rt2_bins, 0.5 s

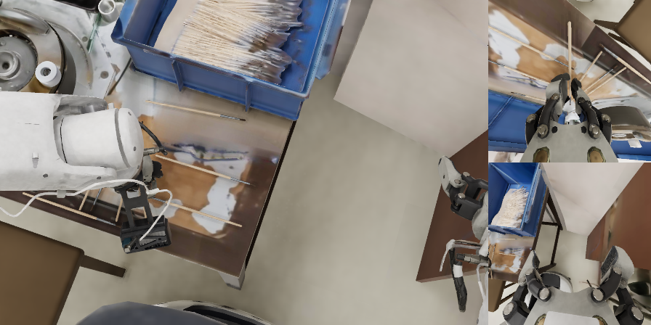R 452 -238 284, 79 13 -60, 16 -99 -2, 120. L 331 216 41, 2 -4 -100, -50 86 -5, 3. Camera 196 -7 996, 22 8 -97, 32 -95 0

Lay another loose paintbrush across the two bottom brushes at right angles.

0 128 128 128 128 128 128 0 142 97 126 129 127 59 255
